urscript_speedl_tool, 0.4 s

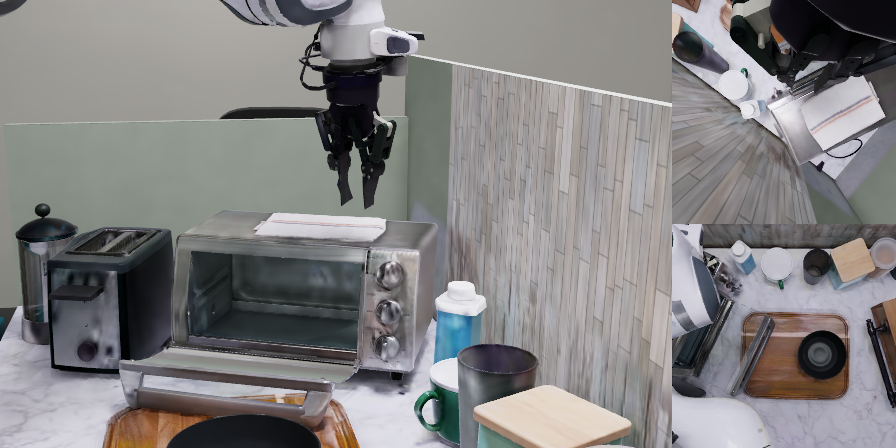R 33 271 1269, 5 99 14, -73 -6 68, 40. Camera 551, 0 24 97, 100 -1 0

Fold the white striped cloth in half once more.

speedl(in_tool([-0.082, 0.032, 0.038, -0.04, -0.05, -0.45]), a=5)
rq_move(139)
